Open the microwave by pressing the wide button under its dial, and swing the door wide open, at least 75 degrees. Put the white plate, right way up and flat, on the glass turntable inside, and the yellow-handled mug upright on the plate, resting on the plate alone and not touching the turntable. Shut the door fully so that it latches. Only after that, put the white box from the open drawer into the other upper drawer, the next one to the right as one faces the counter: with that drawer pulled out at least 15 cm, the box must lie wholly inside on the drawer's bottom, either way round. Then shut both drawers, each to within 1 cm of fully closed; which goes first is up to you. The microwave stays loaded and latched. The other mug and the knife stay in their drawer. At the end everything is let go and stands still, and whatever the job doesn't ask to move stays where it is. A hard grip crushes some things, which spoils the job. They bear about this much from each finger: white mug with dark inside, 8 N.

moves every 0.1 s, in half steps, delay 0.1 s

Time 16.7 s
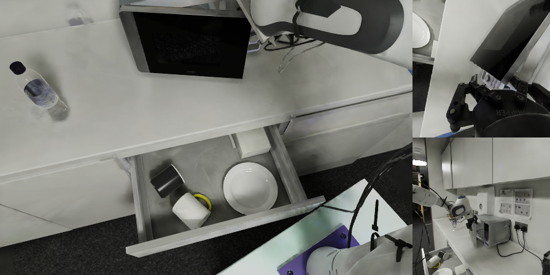C563 R528630391474589536445455570088e583552258

R495510390499472504500
R490510387499470504500
R485510380500466506500
R488510394499472504500
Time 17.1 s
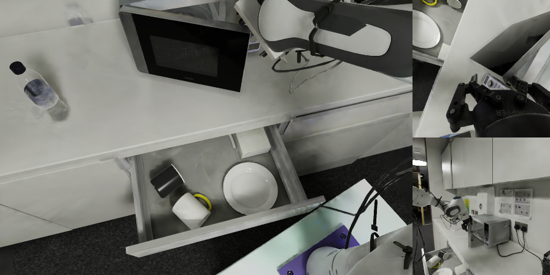C563 R527630381469589534438454564088e587551250

R483510391499470504500
R475510390499468504500
R470510382499466504500
R474510397499470504500
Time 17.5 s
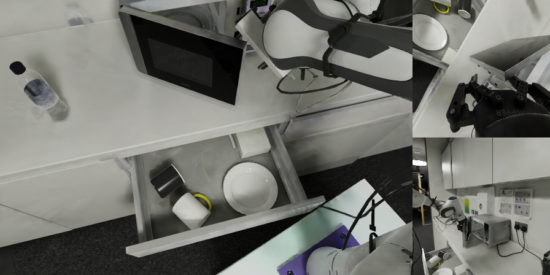C563 R523630369464588531431453555088e592551243

R467510396497470503500
R461508396497468503500
R453508390497464503500
R462508404496470504500
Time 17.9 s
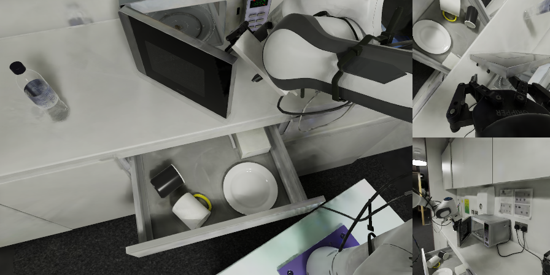C563 R517631359460588527425452545088e596552238

R456508405496470504500
R452508406494468503500
R442508402494464503500
R453508416494470503500
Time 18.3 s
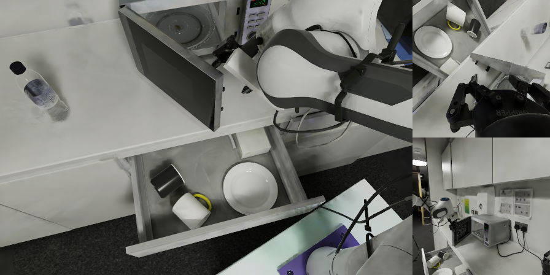C563 R508631349456587522420451535088e599553236

R448508419496468501500
R442508422496468501500
R432508418494464503500
R445508430494470503500
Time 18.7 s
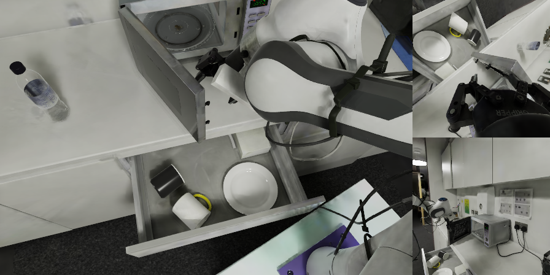C563 R499631340453587516417450524088e599553236

R440508439494470503500
R433508443496468501500
R431508450496470501500
R420506453496468501500
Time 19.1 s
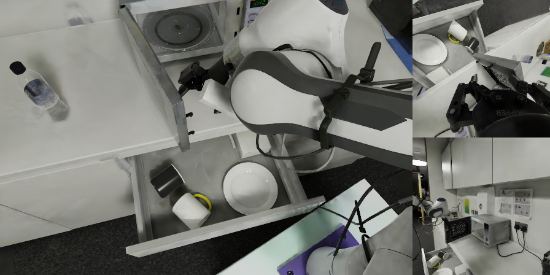C563 R490631333450586511415449513088e599552239

R414506456494468500500
R413506463494468500500
R415506468494470500500
R420506473493470502500
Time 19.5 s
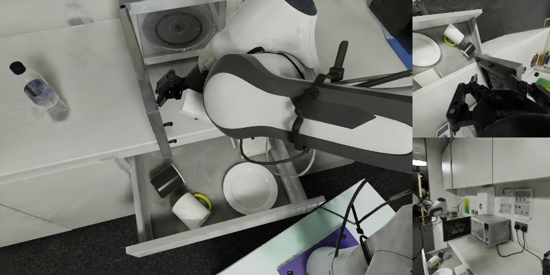C563 R478631328448585505415448502088e594551243

R426506476493472502500
R449506481494478500500
R469506486494484500500
R500474492494490500500
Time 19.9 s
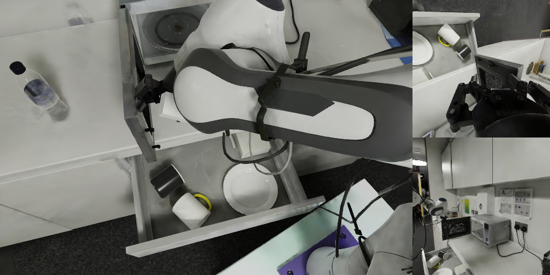C563 R469632327448585500415448495088e589551247

R523442494494492500500
R541414498494492500500
R557398499494494500500
R551424496496494499500
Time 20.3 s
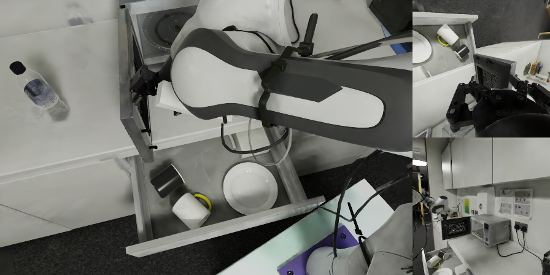C563 R471622328447585499416447494088e590551247

R539458491494496497500
R525488485496496496500
R517506486494496494500
R515510487496498493500
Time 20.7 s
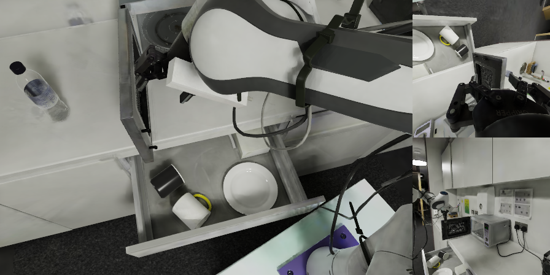C563 R474616329446584498416446493088e593551245

R514508488494498494500
R513506493
R510502496
R506498497
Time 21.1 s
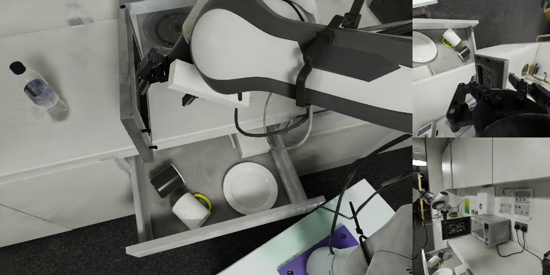C563 R475617327448585496415448494088e593551245

R503496497
R500496497
R500496497
hold
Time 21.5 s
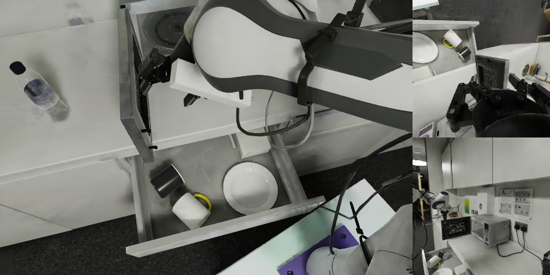C563 R476617327448585496415448494088e593551244

hold
hold
hold
hold
R511530500500502492460
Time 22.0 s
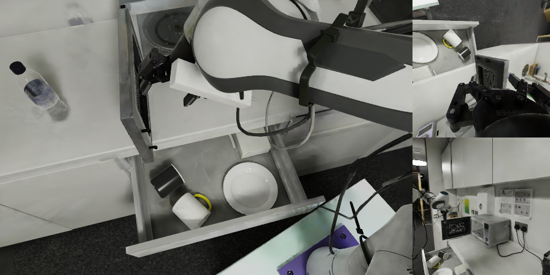C563 R476617327448585496415448494088e593551244

R524558498500506483460
R532584495498508476460
R527574495498508479460
R525580497498508479469
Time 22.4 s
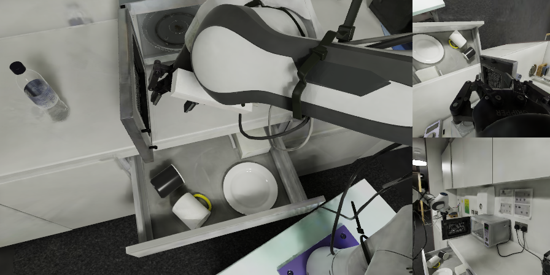C563 R480625326456590496410456496058e592551244

R527582498498508479478
R532592498498510476487
R525576500498508482500
R525578500500508480500
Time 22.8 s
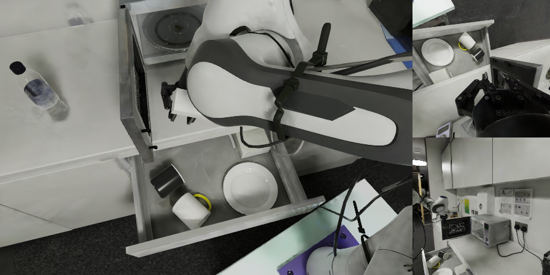C563 R485636325467594496406467500035e590551245

R525580500500510480500
R528590500501510476500
R520574500501508482500
R521578501500508480500
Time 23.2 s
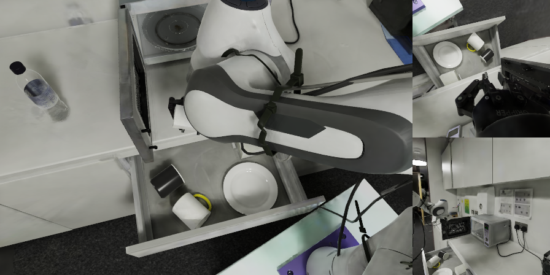C563 R490647324479598496402479505035e587551246

R523582502500508480500
R527592501500510477500
R518576501500508483500
R518578501501508482500
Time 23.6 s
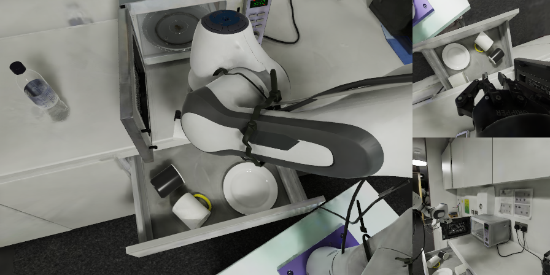C563 R495658323490599495401491509035e583551249

R520582502501508482500
R524592501501508479500
R516578501501506484500
R516582501503506483500
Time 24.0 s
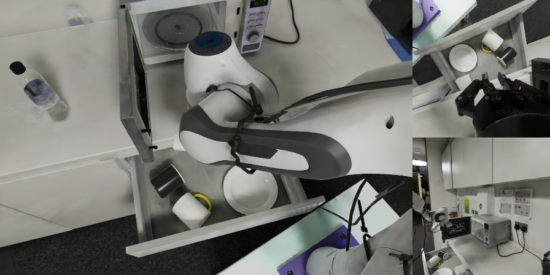C563 R500669323502600494401503514035e578551253

R518584501501508482500
R523594500501508479500
R516578501501506484500
R516582501501506484500
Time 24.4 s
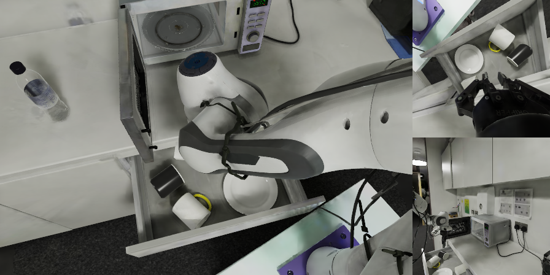C563 R505680322514599493403515518035e573553258

R517586500501508482500
R520590500500508480500
R511578500500506483500
R506572503500504486500
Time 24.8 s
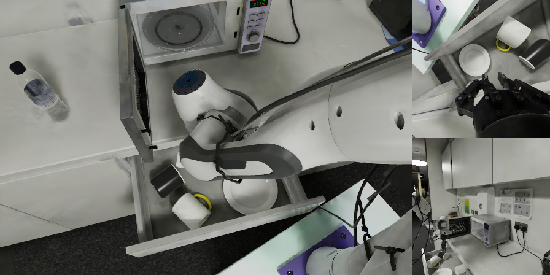C563 R510691321524597492406526522035e567555264

R501562504500504489500
R499556504501504490500
R497550503500504492500
R497544503500502494500
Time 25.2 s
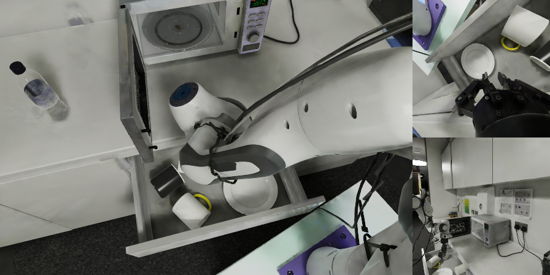C563 R513698321531595490409532524035e562557269

R494538503500500494500
R494532503
R494530503501500496500
R494528503
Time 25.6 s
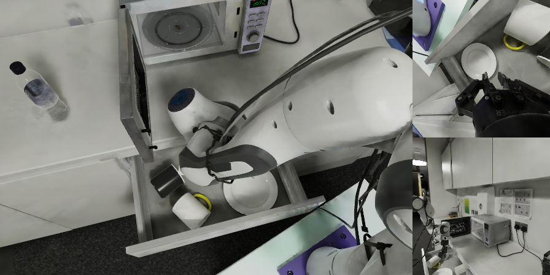C563 R514702321534593489410536525035e559559271

R494528503501500496500
R493524502
R490520502
R489514500
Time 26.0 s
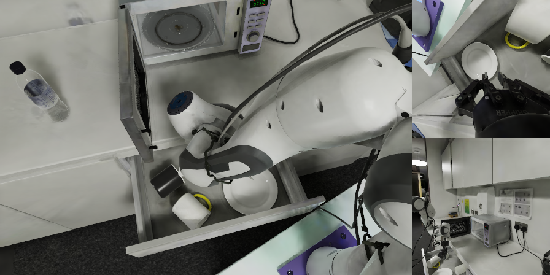C563 R515704321536593489411538526035e558560273

R489510500
R489510500
R489510500
R490510502
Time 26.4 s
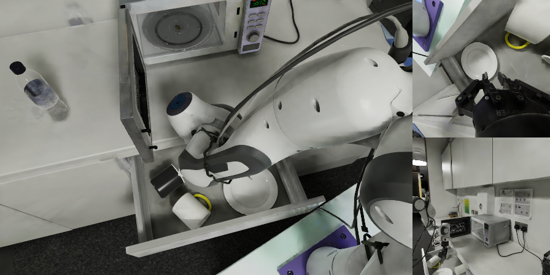C563 R514705321536593489411538526035e557561273

R493508502
R496506504
R499504504
hold
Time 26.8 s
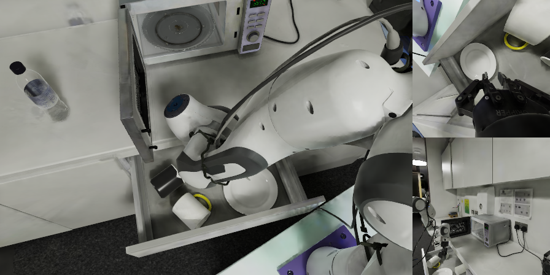C563 R513706321536593490411538525035e556561273

hold
hold
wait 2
R506528497
R511556497499500499500
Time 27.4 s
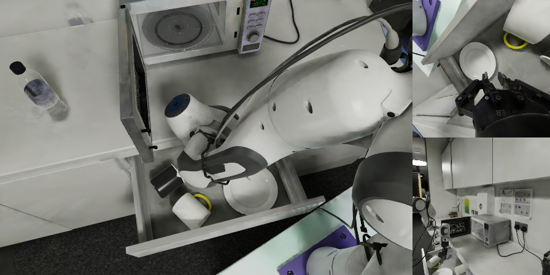C563 R513706321536593490411537526035e556562274

R513556496
R517572494
R515578495499502496500
R511560497
